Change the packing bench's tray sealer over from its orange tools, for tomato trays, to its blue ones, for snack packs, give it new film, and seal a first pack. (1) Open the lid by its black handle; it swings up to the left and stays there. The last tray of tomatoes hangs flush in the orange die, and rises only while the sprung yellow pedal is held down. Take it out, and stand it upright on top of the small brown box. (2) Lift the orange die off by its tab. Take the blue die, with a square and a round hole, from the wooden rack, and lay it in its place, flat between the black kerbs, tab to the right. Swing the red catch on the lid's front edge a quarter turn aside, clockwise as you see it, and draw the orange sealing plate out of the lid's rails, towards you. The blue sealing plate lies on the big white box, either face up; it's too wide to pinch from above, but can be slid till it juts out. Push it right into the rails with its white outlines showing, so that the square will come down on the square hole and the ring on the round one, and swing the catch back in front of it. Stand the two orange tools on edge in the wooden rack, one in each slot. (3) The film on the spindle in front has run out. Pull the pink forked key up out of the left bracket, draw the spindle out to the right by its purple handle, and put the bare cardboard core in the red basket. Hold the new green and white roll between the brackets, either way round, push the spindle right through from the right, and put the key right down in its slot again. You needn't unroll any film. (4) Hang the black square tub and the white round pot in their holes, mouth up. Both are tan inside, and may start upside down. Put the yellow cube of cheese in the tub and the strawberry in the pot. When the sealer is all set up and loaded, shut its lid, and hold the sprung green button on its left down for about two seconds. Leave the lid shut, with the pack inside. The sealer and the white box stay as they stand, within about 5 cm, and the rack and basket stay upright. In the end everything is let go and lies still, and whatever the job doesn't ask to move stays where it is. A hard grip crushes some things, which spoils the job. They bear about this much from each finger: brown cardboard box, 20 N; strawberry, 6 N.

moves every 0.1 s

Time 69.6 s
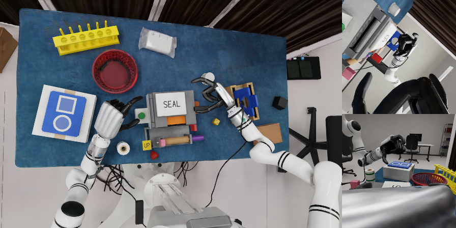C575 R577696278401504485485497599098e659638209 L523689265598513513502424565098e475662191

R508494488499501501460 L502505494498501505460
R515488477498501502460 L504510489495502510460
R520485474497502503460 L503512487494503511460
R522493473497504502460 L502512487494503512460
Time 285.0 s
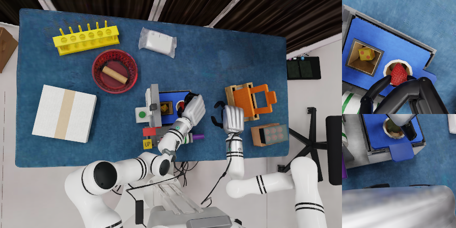C575 R603713266456585529519478596033e645646213 L571713272500600501586499551024e494631223

L501508499
L501508498
L501507499
L501505500
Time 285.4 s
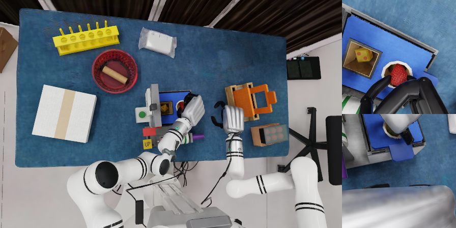C575 R603713266456585528519478596033e645646213 L572715272500600501586499551024e494633223

L500503499499500501519
L499501499499500501519
L500501499499500500512
L499502499500500500507
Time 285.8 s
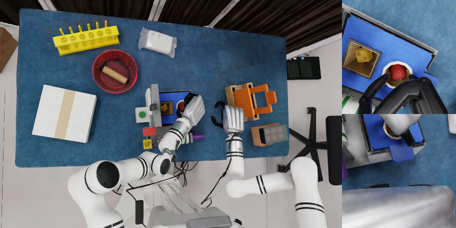C575 R603713266456585528519478596033e645646213 L572715272500600501586499551034e495633223

L499502499500500500505
L499502499499500500505
L499502499499500500505
L499502499499500500505
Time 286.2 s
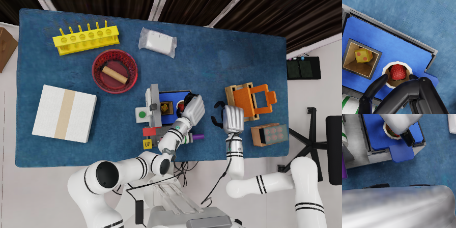C575 R603713266456585528519478596033e645647213 L572715272500600501586499551035e494633223

L499502499
L499502499
L499502499
L499502499
L499502499
L499502499
L499502499
L499502499
L499502499
L499502499
L499502499
L499502499
R512500497500504498500 L496487499499498500500
R524501494500507496500 L494472499498496499500
R529501492499509495500 L494462503498495497500
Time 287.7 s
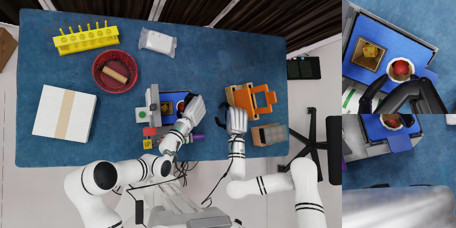C575 R609713265461586531524477594033e646647212 L571709271501600498585500553037e493628224

R517501494499505497500 L489462505497492495500
R504500498 L484464504496489494500
L486472503497490495500
L486472503496489495460
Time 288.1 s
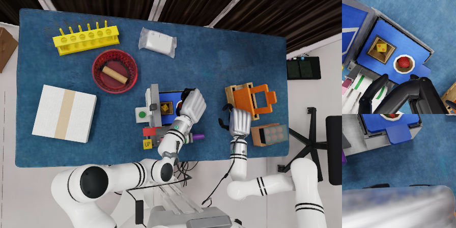C575 R612714264463587532526477594033e647648212 L565697271509599493576497564026e489618224

L484469502495487493460e492471497
L487473504497490494487
L486474503497492495500
L484470500495490493500
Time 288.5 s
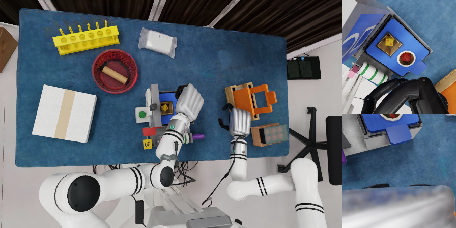C575 R612714264463587532526477594033e647648212 L561688272518598489568496574000e486610223

L484471502496491494500
Re502504496 L484472501496492494500
Re503504496 L484469499494492493500
L483466500495492492500
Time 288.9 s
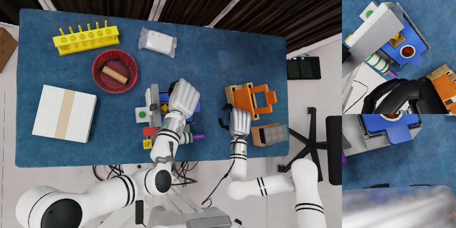C575 R612713264463587532526477594033e647648211 L554675272531594484556495583000e479597217

L483466499495493492500
L482467497495494491500
L482465497495495491500
L477468496495494491500e483468465
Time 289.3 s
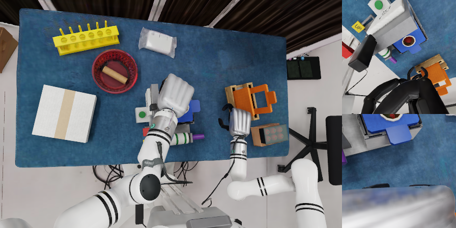C575 R612714264463587532526477594033e647648211 L548664270542588480549495587000e473587208

L475470496494493490500
L476477497495494492500
L472488498496492492500
L466498497495489491500
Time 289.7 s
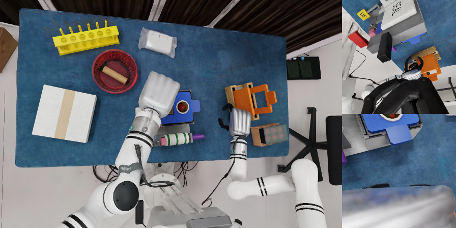C575 R612714264463587532526477594033e647649211 L537655269558579479538496592000e466579195

L472503497496491494500
L476507497497492496500
L477511496497491496500
Re502504496 L481510498498493498500
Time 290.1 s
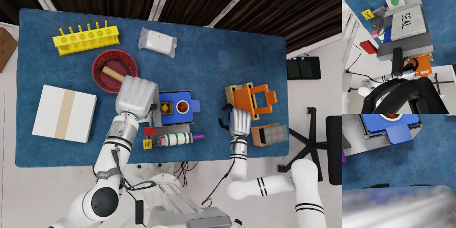C575 R612713264463587532526477594033e648649211 L527658268565574483526499597000e461582189

Re502504496 L488511498498495498500
L491513498498495497500
L489514498498494497500
L494508498499496498500
